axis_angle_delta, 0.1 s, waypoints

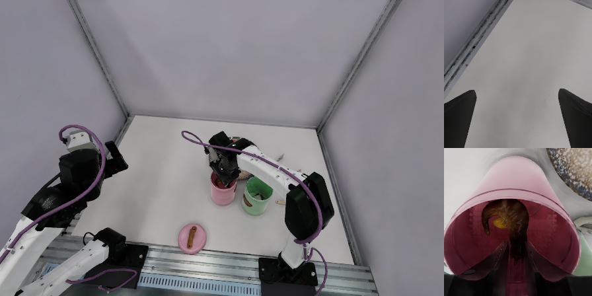R 273 -64 133, 22 19 -96, 67 -74 0, 18. L 226 337 297, 85 41 -32, 45 -89 7, 89. Camera -113 -68 834, 62 4 -78, 9 -100 2

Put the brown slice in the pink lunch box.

right position: 0.0 0.1 -0.2; rotation: -0.17 0.49 0.86 0.2; gripper: 0.0
left position: 0.0 0.0 0.0; rotation: 0.12 -0.80 0.59 0.1
